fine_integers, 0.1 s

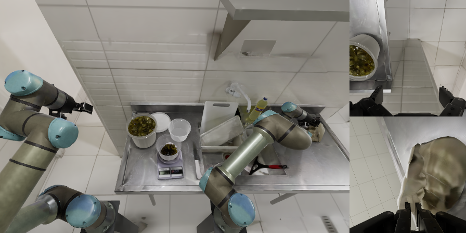R 552 -1081 78, -14 -87 -47, 38 39 -84, 9. L 371 390 415, 45 1 -89, 0 100 2, 88. Camera -130 -34 976, 65 -2 -76, -1 -100 2
55209,-108082,7794,6249,25508,-15765,919,37098,38977,41487,99,26736,216,8758

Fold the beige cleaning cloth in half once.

55680,-107471,6792,6365,25499,-15662,2228,37100,38976,41488,98,26736,216,8760
